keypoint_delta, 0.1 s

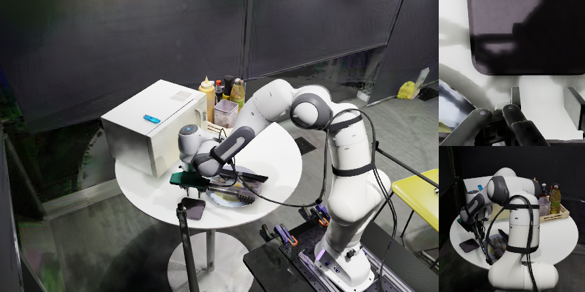R -107 1019 936, 0 100 0, -98 0 22, 46. Camera 1031, 0 63 78, 100 0 0

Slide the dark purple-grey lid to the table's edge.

R499500491495500501504500498
